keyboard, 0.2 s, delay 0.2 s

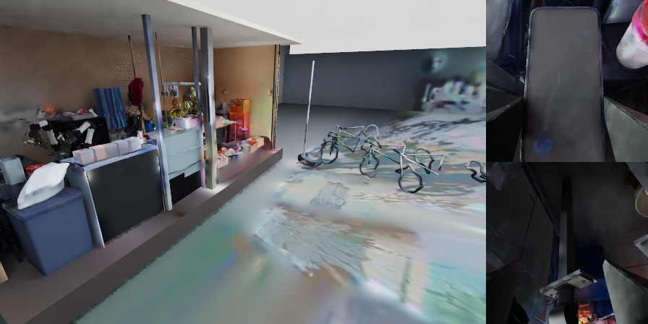R -2258 794 2610, 0 100 0, -66 0 75, 86. L -2051 827 2595, -48 51 -71, -83 -2 55, 79. Camera 1245, 0 35 94, 100 0 0

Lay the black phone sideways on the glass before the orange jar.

L> d51 r4 s3 q1 x15
